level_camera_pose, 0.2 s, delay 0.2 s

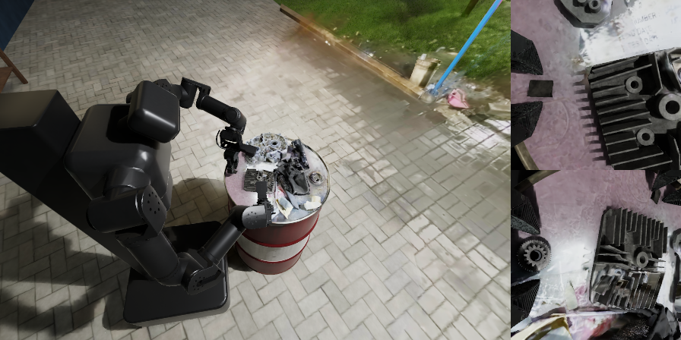R 29 1016 573, -3 82 57, 100 0 6, 57. L -115 1016 803, -1 100 -2, -33 -2 -94, 34. Camera 1028, 0 78 62, 100 0 0
R507754393497582557600500506057 L471754451499600498467498406034

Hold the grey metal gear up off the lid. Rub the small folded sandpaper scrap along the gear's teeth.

R507754393496582557600500506054 L471754451500600499467498406031
